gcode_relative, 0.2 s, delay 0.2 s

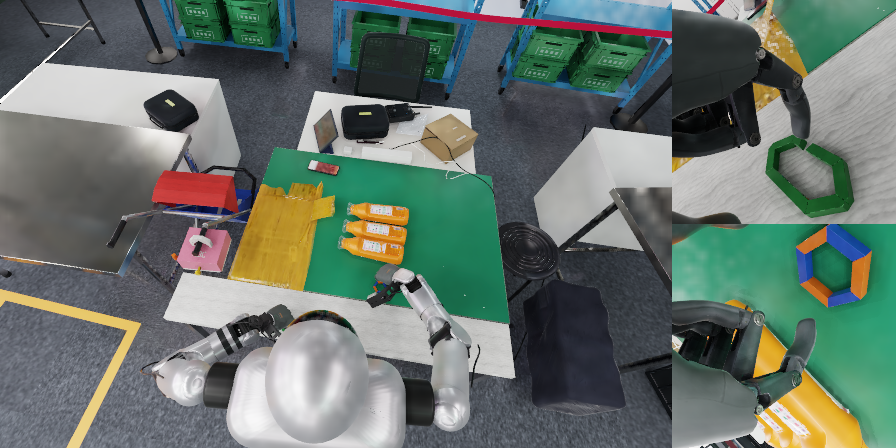R 475 -214 44, 13 -6 -99, 52 85 2, 65, tips 11 77 135, 7 147 143, -4 97 79, -24 102 82, -45 98 76. L 269 176 49, 13 5 -99, -46 89 -2, 61, tips -6 -80 134, -7 -145 145, -11 -95 78, -31 -98 78, -52 -94 71. Camera -85 -23 1341, 54 2 -84, 8 -100 3

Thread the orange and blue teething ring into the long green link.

T1 G91 G1 X1.4 Y2.6 Z-10.7 A0.0 B0.0 C0.0 S62.4
T2 G91 G1 X0.0 Y0.0 Z0.0 A0.0 B0.0 C0.0 S65.1
